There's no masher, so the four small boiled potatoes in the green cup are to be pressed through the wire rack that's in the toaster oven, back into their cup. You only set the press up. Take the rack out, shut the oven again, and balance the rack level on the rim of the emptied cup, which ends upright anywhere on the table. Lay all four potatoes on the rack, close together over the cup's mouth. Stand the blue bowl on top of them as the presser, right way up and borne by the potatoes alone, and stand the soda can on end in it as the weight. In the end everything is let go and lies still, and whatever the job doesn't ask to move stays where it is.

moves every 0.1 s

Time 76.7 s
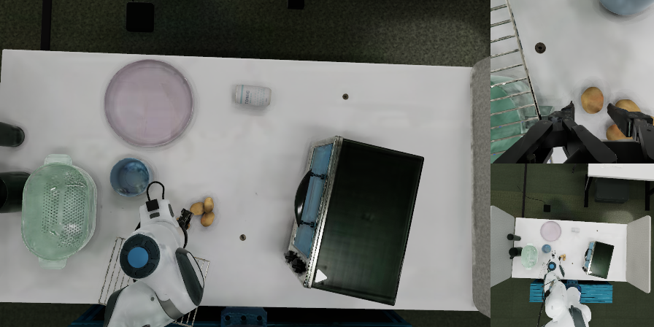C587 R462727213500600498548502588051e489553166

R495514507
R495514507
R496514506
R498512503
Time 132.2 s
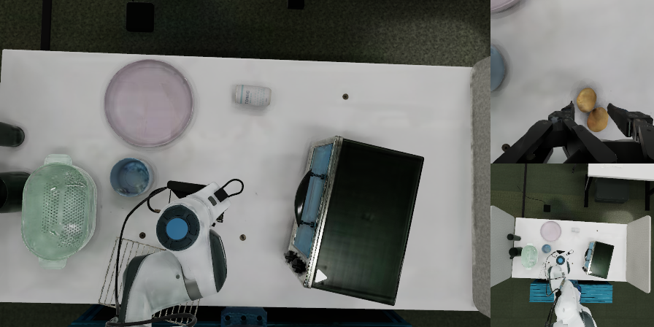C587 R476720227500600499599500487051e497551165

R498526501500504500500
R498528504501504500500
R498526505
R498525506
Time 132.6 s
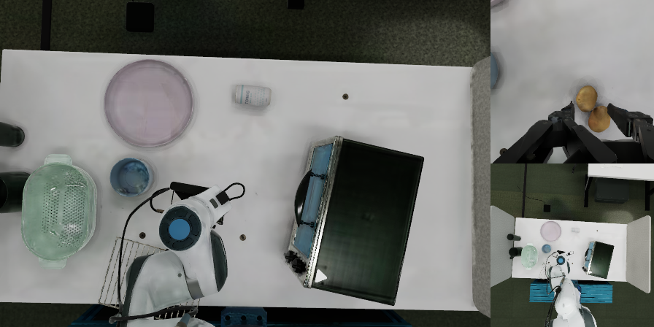C587 R476724226500600498599500484051e497552167

R498523507501502500500
R498523508
R497523509501502500500
R497522510
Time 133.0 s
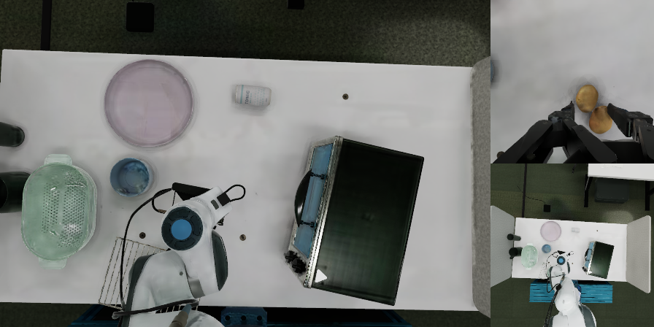C587 R476727225500600498598500482051e497554170

R497519511
R498517511
R498515511
R498514510
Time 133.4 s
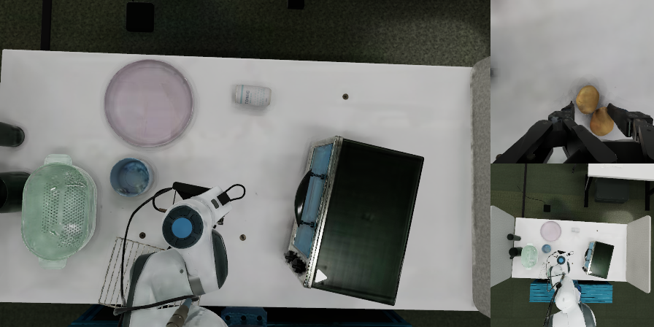C587 R476728226500600498598500482051e496555171

R498514510
R498513507
R498511504
R498507502
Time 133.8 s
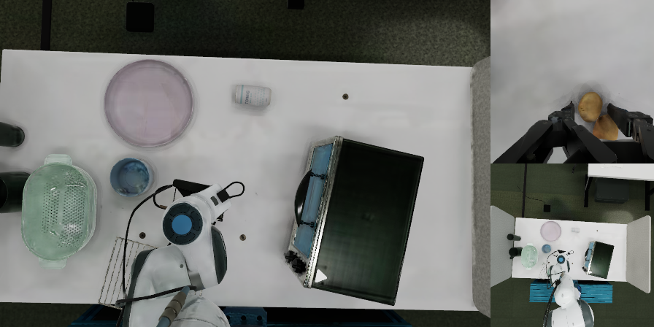C587 R476731228500600499598500482051e495557174

R499502501
hold
R501496499
R501496498
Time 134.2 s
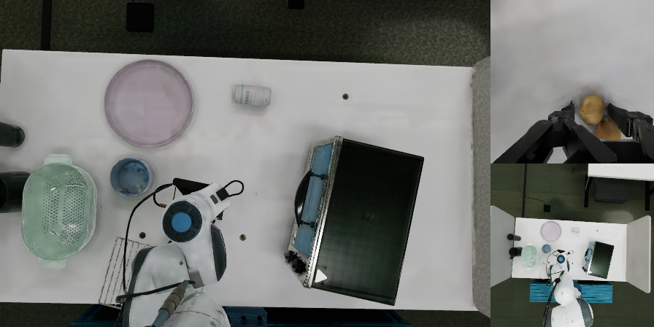C587 R476732228500600499598500481051e495558175

R501496498
R500496498
R500496498
R501496498
R500496498
R500496498
R500496498500500500460
R500497497500500500460
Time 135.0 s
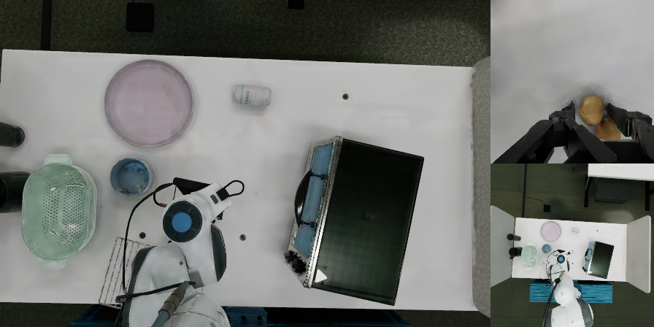C587 R476732229500600499598500481043e495558175

R501498497500500500460
R500499496500500500463
R500500497500500500464
R500500498500500500464
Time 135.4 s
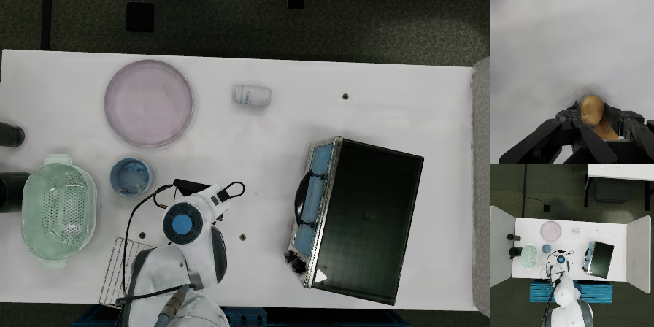C587 R476731228500600499598500481035e495557174

hold
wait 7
R500493500
R500486500
R498467497
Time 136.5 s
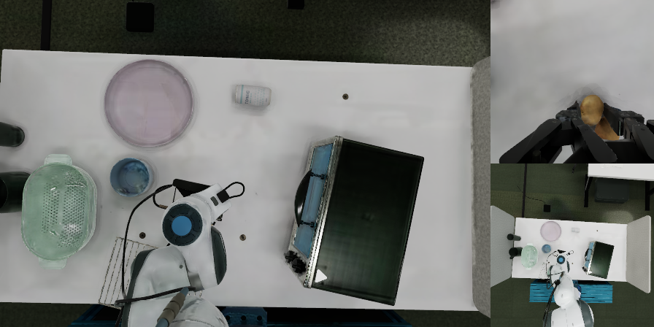C587 R476730228500600500598500480035e495557174

R496450493499498500490
R492435485499497500490
R489427480499495500490
R487426473499493499490
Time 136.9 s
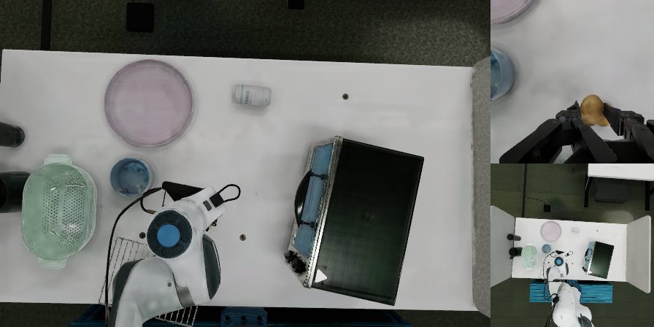C587 R472713226499600500598501482035e497547158

R485428468499492499490
R479439460499490499490
R474449454499489500490
R472466453499488500490
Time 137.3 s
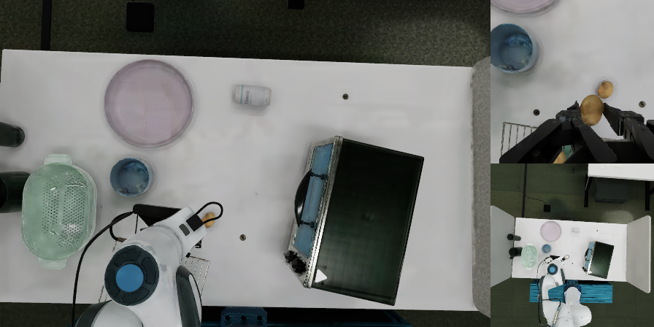C587 R464695216499600500599501490035e499540136

R473479455499489499490
R476488459499489499490
R476494462499490499490
R475496463499491499490
